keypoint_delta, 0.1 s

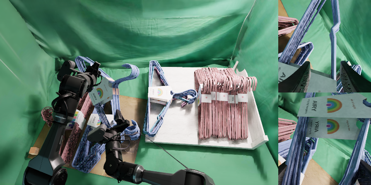R -174 688 324, -20 20 96, 83 -49 27, 79. L -235 566 451, -10 68 72, 56 -56 61, 39. Camera 910, -7 84 54, 100 8 0

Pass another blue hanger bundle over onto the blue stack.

R492500497528478509461518489 L500501504501498503499504496
